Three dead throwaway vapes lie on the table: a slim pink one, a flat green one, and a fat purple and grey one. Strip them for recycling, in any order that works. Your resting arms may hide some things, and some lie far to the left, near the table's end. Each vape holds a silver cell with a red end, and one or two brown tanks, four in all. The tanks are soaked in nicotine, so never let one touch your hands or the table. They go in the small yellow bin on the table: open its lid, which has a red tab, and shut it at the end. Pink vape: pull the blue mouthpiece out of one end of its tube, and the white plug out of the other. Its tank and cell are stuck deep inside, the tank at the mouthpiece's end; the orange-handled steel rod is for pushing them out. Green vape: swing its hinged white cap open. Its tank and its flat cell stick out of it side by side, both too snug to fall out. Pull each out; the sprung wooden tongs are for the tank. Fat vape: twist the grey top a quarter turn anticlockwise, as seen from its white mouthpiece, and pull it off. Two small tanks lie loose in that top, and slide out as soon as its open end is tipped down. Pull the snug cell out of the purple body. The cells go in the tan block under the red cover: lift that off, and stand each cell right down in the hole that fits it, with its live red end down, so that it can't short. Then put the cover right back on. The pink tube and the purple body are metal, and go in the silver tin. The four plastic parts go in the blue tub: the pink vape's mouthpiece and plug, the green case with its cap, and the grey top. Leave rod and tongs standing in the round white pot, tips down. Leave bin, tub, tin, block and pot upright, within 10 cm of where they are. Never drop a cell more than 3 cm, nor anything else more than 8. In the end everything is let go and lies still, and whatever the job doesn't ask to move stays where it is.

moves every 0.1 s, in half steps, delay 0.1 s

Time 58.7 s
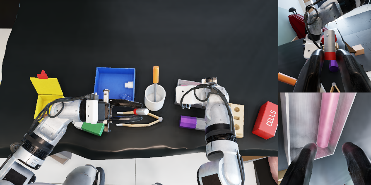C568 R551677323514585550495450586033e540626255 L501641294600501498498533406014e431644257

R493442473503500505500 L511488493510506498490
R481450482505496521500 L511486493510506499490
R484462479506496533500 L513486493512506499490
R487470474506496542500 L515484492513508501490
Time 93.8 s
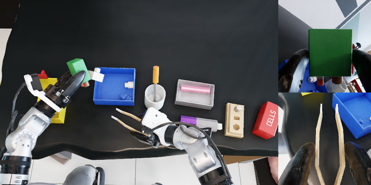C568 R493670295425550544553505585038e544638234 L460647325561493579552427454052e429647243

R458456515511532528500
R456458513511534528500
R456458513509534527500
R458460513508532525500
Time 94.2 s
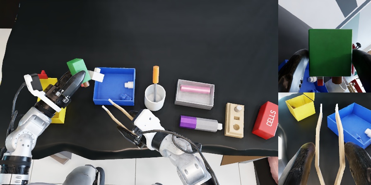C568 R485664297429535561568511573038e539643229 L460647325561493579552427454052e429647243

R463466509509528520500
R468472506509524518500
R472478503508518515500
R475480500505512511500
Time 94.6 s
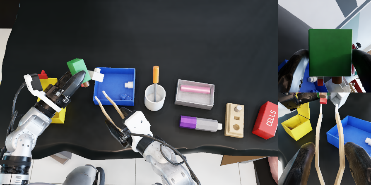C568 R480661299436527572576515563038e533647227 L460647325561493579552427454052e429647243

R479482499504510509500
R481484499504508509500
R479488497504508509500
R479486497504508509500
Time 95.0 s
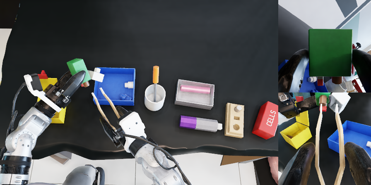C568 R478659299439523576579517558038e530649226 L460647325561493579552427454052e429647243

R481488497504508507500
R487490497501504506500
R489490497
R490492494
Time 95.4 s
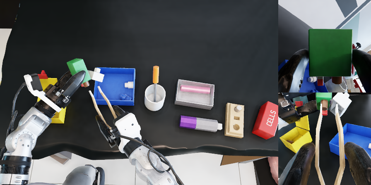C568 R477659300442522578581518556038e528649225 L460647325561493579552427454052e429647243

R492492494
R492492494
R492492494
R493496496
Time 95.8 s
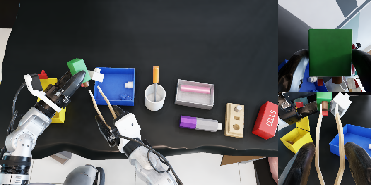C568 R476658299441521578581519556038e528649225 L460647325561493579552427454052e429647243

R495498497
hold
hold
hold
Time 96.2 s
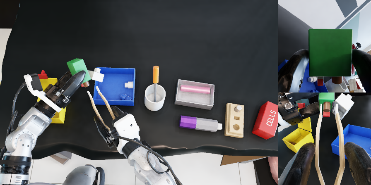C568 R475658299441520578580519556038e527650226 L460647325561493579552427454052e429647243

R490510509500500498500
R478522518497498497500
R475526525495498497500
R481522523495498495500
R487506522
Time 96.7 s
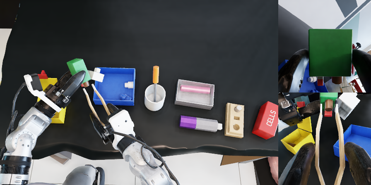C568 R471660303440522577580520557038e524650229 L460647325561493579552427454052e429647243

R488494519
R495496514
R500502508
R503502505
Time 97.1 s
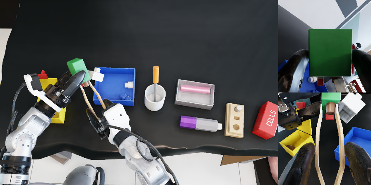C568 R470659305440523576580519557038e523650232 L460647325560493579552428454052e429647243

R503500505
R503500503500500500485
R503500503500500500485
R500500502500500500490
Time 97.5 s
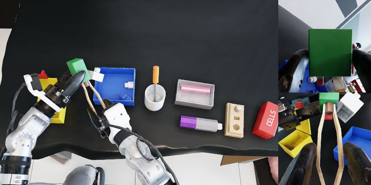C568 R470659305440523577580519557034e523650232 L460647325560493579552428454052e429647243

R500500500500500500490
R500500500500500500490
R501502498 L497494505
R503504495 L494490510
R504508493 L492484517
